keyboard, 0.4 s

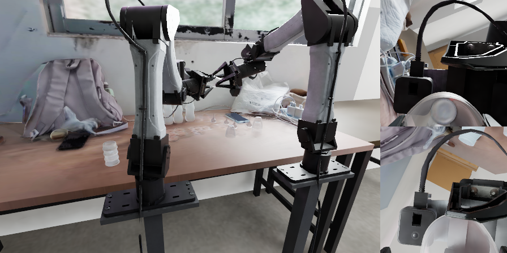R 108 85 788, -95 31 -4, 19 45 -87, 62. L 85 93 777, 78 -8 62, 15 -94 -31, 43. Camera 324, 0 34 94, 100 0 0

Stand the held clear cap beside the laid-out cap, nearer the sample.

R> s1 x1 L> a1 w1 x11
